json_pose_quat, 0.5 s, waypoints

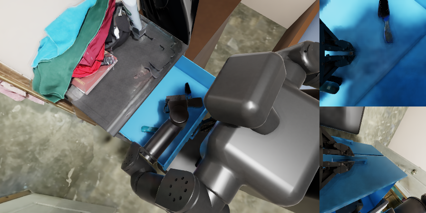R 49 -54 -136, 42 70 -58, 81 -1 58, 15. L 223 -39 -195, 0 0 -100, -68 73 0, 9. Camera 135 201 835, 16 -21 -96, -79 -61 0
{"right": {"position": [0.049, -0.054, -0.136], "rotation": [0.056, -0.543, -0.703, -0.456], "gripper": 0.015}, "left": {"position": [0.223, -0.039, -0.195], "rotation": [0.000, -0.366, 0.931, -0.002], "gripper": 0.009}}

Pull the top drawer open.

{"right": {"position": [0.046, -0.055, -0.139], "rotation": [0.055, -0.543, -0.707, -0.451], "gripper": 0.004}, "left": {"rotation": [-0.001, -0.365, 0.931, 0.001], "gripper": 0.049}}
